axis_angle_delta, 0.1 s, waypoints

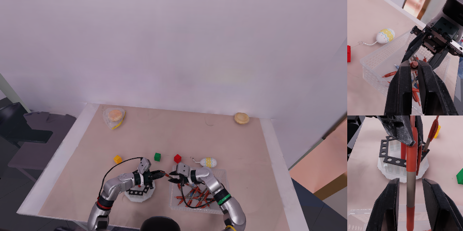R 334 -3 163, 8 90 -44, 100 -7 4, 26. L 334 33 198, 39 -89 -22, -80 -45 40, 8. Camera -46 -31 991, 68 3 -73, 6 -100 1

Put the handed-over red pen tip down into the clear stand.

right position: -0.1 -1.2 0.5; rotation: -0.91 0.20 -0.36 0.3; gripper: 2.6
left rotation: -0.55 -0.81 0.19 0.3; gripper: 0.0
